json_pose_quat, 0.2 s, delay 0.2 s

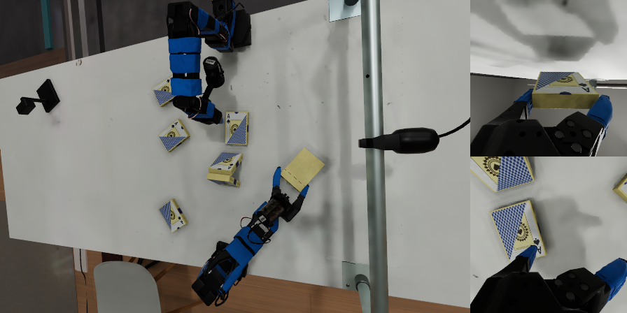R 31 -84 65, 2 16 -99, 96 -29 -3, 85. L -191 74 55, -57 -66 -49, 77 -64 -5, 68. Camera -251 -32 645, 36 7 -93, -93 -1 -36
{"right": {"position": [0.031, -0.084, 0.065], "rotation": [0.060, -0.803, -0.591, -0.054], "gripper": 0.085}, "left": {"position": [-0.191, 0.074, 0.055], "rotation": [0.198, 0.775, 0.379, -0.465], "gripper": 0.068}}

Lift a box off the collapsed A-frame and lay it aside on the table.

{"right": {"position": [-0.015, -0.084, 0.058], "rotation": [0.066, -0.742, -0.665, -0.050]}, "left": {"position": [-0.187, 0.107, 0.049], "rotation": [0.193, 0.777, 0.348, -0.487], "gripper": 0.028}}
